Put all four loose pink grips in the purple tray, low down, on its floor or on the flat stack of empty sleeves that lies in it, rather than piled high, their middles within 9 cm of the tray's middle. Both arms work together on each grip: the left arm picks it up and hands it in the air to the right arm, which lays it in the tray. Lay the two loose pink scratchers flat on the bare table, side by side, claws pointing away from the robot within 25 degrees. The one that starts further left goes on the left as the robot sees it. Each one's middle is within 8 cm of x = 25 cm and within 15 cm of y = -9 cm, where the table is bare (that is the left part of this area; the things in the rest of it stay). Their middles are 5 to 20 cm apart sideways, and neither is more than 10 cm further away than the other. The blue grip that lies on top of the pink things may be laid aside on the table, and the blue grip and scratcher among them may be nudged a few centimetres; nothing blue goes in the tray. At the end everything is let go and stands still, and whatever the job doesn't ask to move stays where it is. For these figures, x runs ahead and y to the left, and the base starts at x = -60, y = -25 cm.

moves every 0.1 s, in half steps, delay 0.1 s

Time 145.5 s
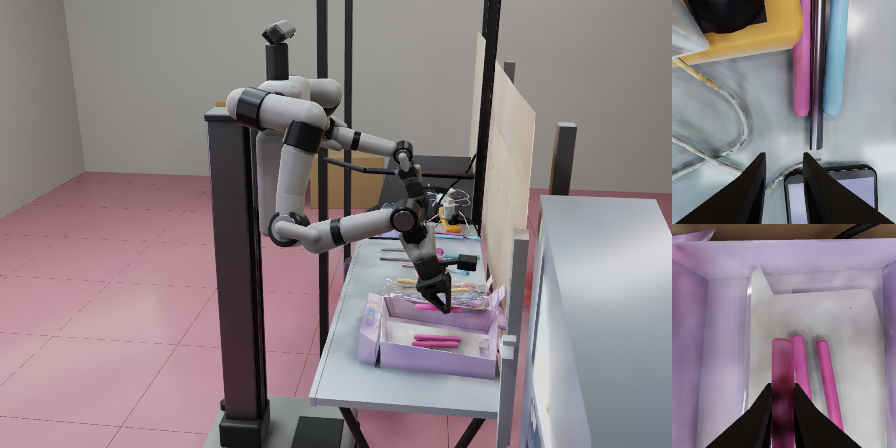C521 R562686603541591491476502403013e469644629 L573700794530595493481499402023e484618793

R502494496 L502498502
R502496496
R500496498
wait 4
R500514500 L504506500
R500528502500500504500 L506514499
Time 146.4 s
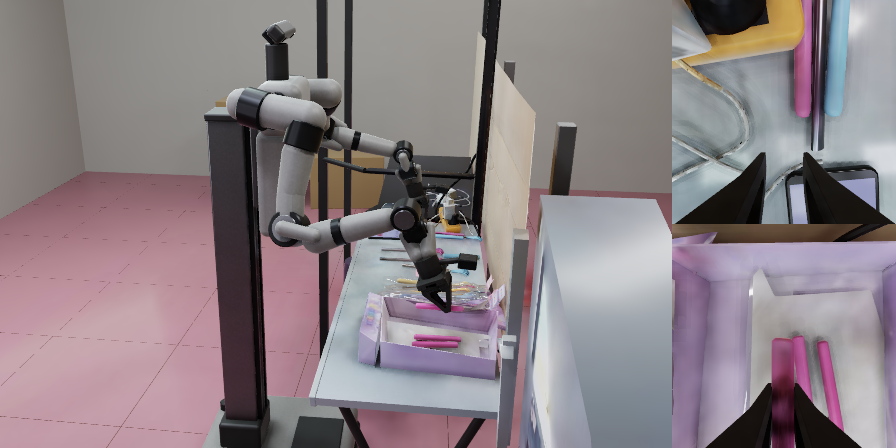C521 R562685603542591491476502403013e469644629 L573700795530595494481499402023e485618793

R498546500501500508500 L508520497
R500554504501500508500 L508522497
R504542500 L508520497
R504532500 L508516495
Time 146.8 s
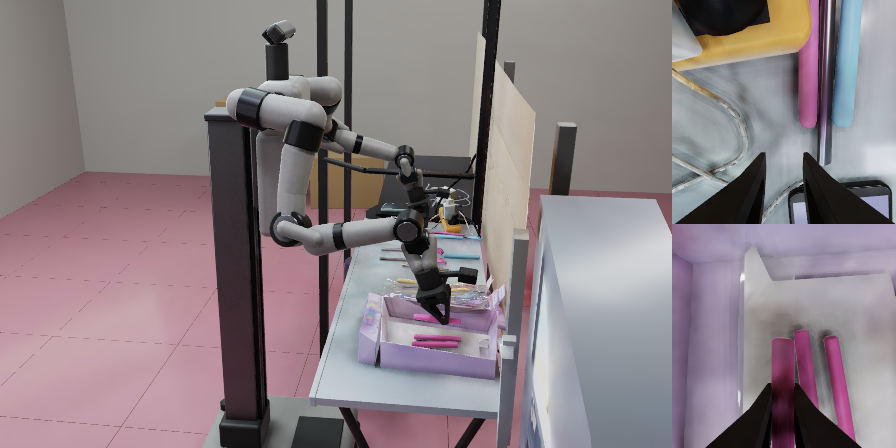C521 R561694603537593492475501403013e470644629 L574705795530595494481499402023e487619791

R504526502 L508512495
R500524502 L506510497
R500518502 L504506498
R500514502 L502504498
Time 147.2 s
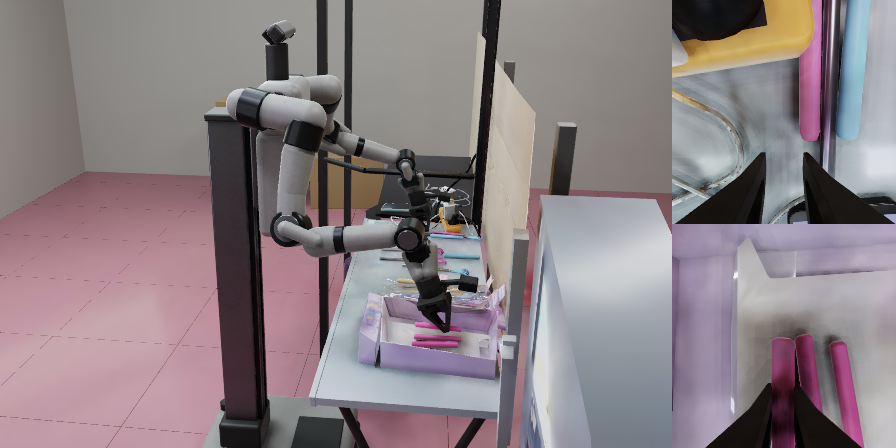C521 R562698603537592491475501403013e470644629 L575707794530595494481499402023e488620789

R500510502 L501502492
R500506502 L499500488
R500504500500498500514 L496500482
R502504500500498500508 L494500481
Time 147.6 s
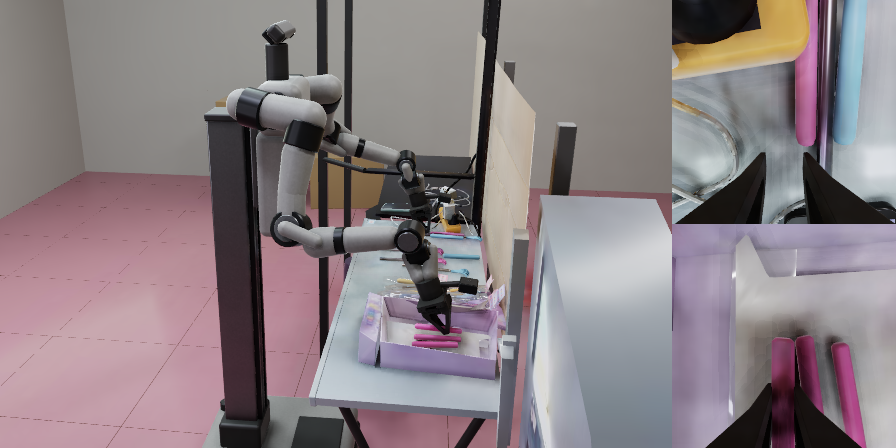C521 R562699603538592491475501403015e470644629 L576708793531595493481499402023e489621789

Re503502508 L492502481
Re503502508 L490504483
R500482502 L491504487
R500464500 L491504489
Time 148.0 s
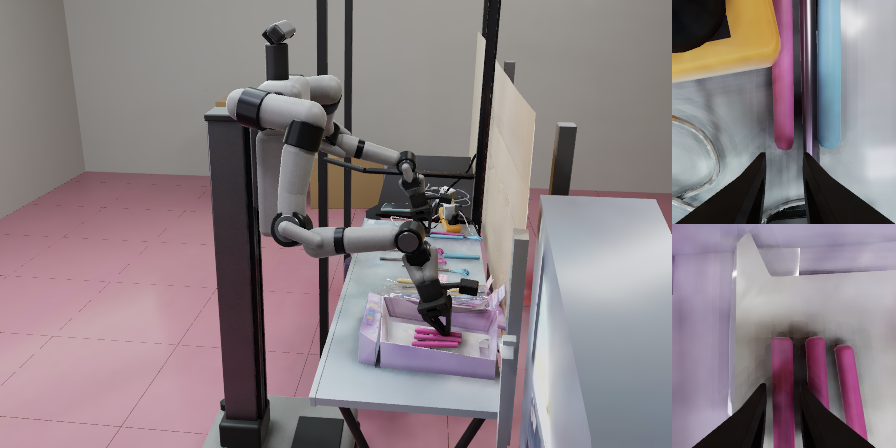C521 R562700604537592492476501403021e470644630 L576707790531595494480500402023e488622788

R500444498500500496500 L491490495
R499440492497502492500 L492480499
R500448496497502492500 L494476505
R492460499499502494500 L508462515
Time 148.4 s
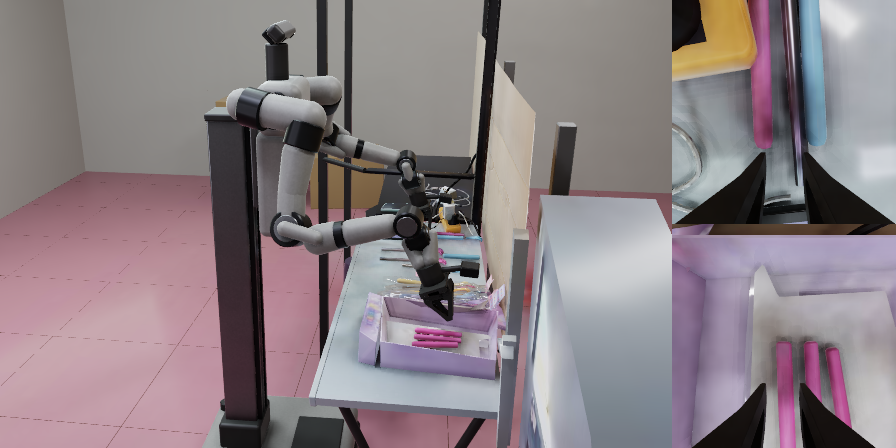C521 R563689604541591491477501403021e470644630 L575705787531595492480498402023e488622789

R494458499499502492500 L518450514
R496474496499502494500 L523464508
R496494498 L523482506
R494502499 L512500503
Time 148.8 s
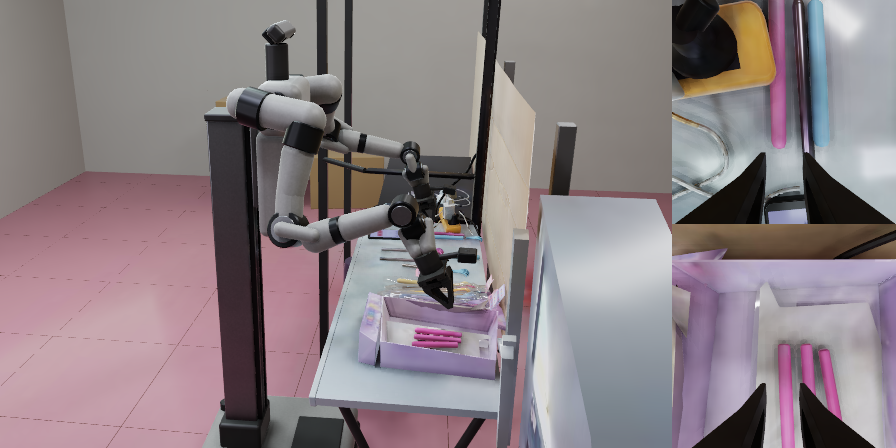C521 R563683604546588490477501403021e468645630 L579698789531595493481499402023e489620790

R496500496 L502510500
R496500496 L502504496
R496502496 L504498498
L502496500
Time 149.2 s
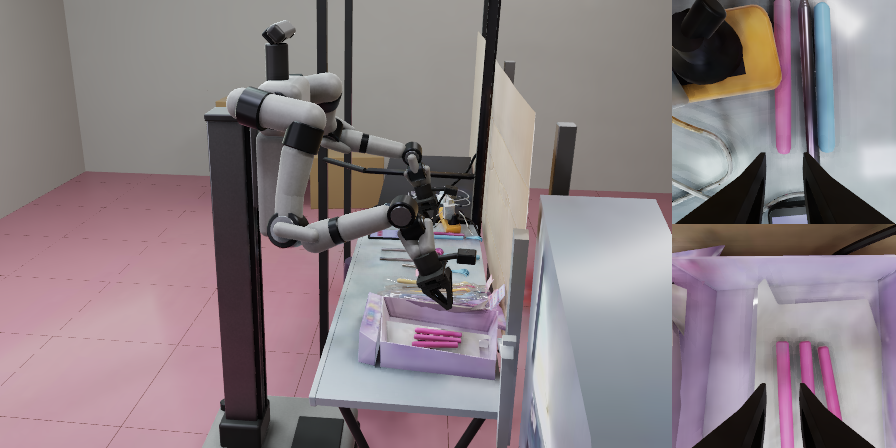C521 R563683604545589490476501403021e468645631 L579700789530595493481499402023e491619789

hold
hold
hold
hold
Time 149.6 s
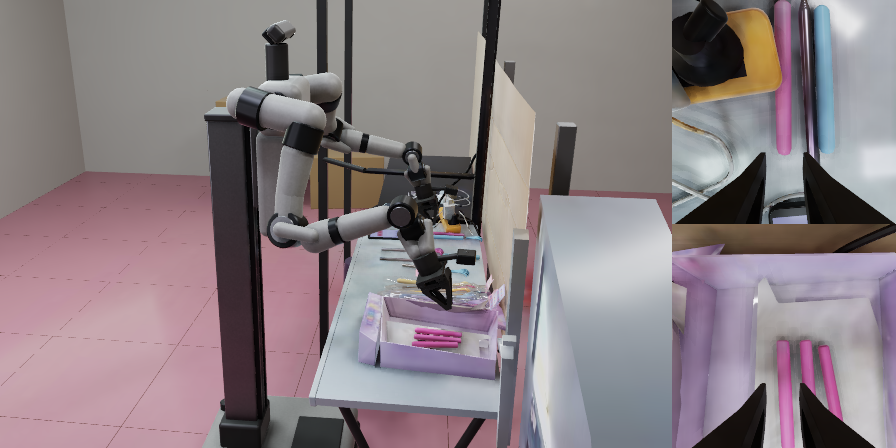C521 R562683604545589490476502403021e468645631 L580700789530595493481499402023e491619789

hold
L502508500
L504516500
L504512498
L504508496
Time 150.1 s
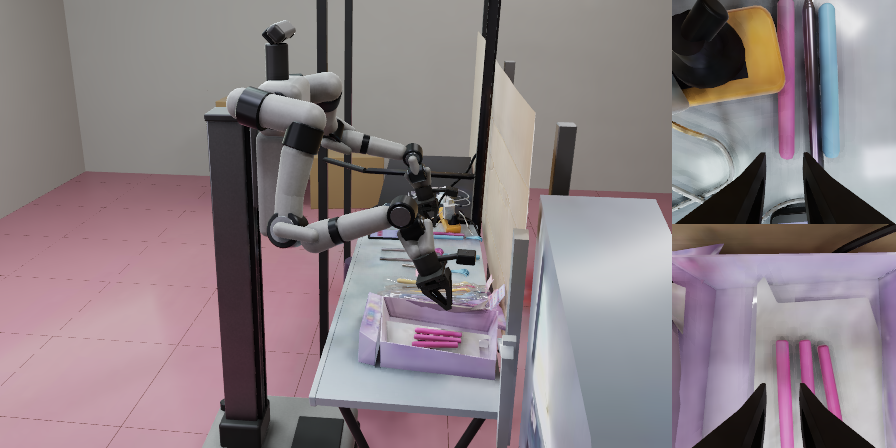C521 R562683604545589490476501403021e468645631 L580701790530595494481500402023e492620788

L508510497
L506514495
L505514493
L506512495
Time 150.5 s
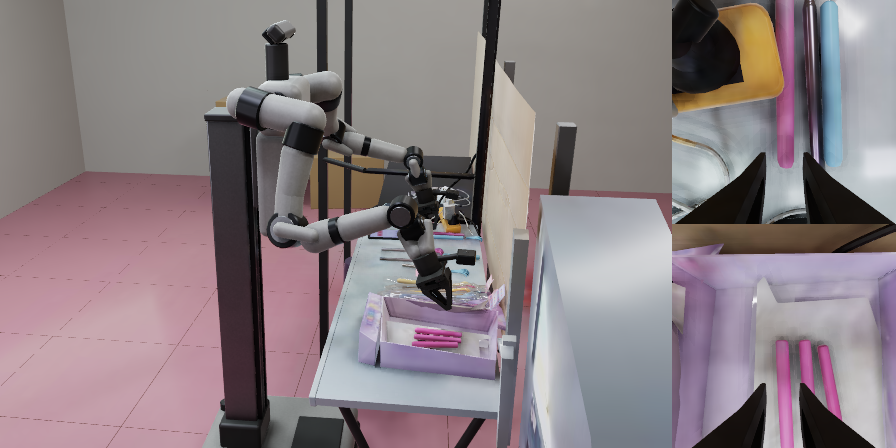C521 R562683604545589490476501403021e468645631 L581704789530595494481500402023e493620787

L506506497
L504502498
hold
hold
